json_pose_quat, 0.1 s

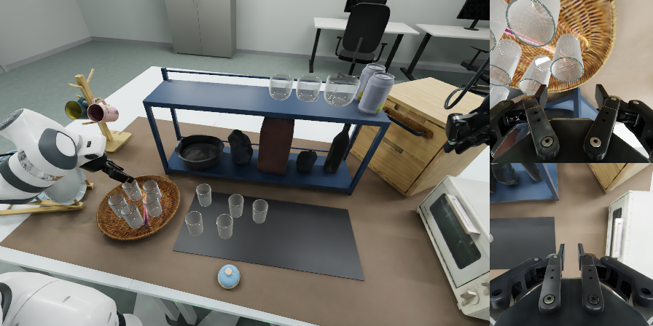R 439 -372 400, 26 2 -96, 2 -100 -1, 22. L 421 539 125, 41 -24 -88, 49 87 -1, 69. Camera -36 26 700, 72 13 -68, 19 -98 2
{"right": {"position": [0.439, -0.372, 0.400], "rotation": [0.007, -0.991, -0.008, -0.132], "gripper": 0.022}, "left": {"position": [0.421, 0.539, 0.125], "rotation": [0.233, 0.246, 0.939, -0.064], "gripper": 0.069}}

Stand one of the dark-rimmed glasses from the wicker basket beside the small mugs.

{"right": {"position": [0.438, -0.373, 0.404], "rotation": [0.005, -0.991, -0.026, -0.128]}, "left": {"position": [0.419, 0.534, 0.125], "rotation": [0.250, 0.250, 0.933, -0.069]}}
